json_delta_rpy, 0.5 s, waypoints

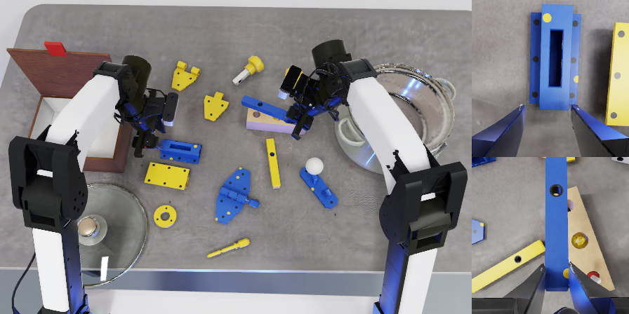R 449 -121 118, 17 41 -90, 91 -41 -2, 19. L 425 183 47, -2 -25 -97, -99 12 -1, 40. Camera 2 1 882, 41 0 -91, 1 -100 1

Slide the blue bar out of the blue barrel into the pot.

{"right": {"position": {"x": 11.1, "y": -76.2, "z": 55.2}, "rotation": {"roll": -3.4, "pitch": 2.7, "yaw": -13.4}, "grip": 0.00}, "left": {"position": {"x": 33.7, "y": -3.1, "z": 15.4}, "rotation": {"roll": -2.3, "pitch": -3.7, "yaw": 14.4}, "grip": 0.68}}
